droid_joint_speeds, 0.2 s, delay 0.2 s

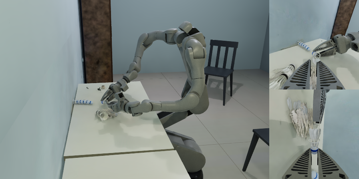R joints 14 -60 -134 -114 0 -16 -22, 584 -71 50, 70 57 -44, 44 15 89, 20. L joints 73 24 5 -96 -16 16 -54, 539 31 68, 47 -84 -25, -85 -51 14, 19. Camera 543 1784 816, -10 -93 -34, -99 10 0

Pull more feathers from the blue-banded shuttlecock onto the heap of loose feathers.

[0.00, 0.00, 0.00, 0.00, 0.00, 0.00, 0.00, 1.00, -0.15, -0.12, 0.15, 0.18, 0.09, -0.05, 0.08, 0.83]
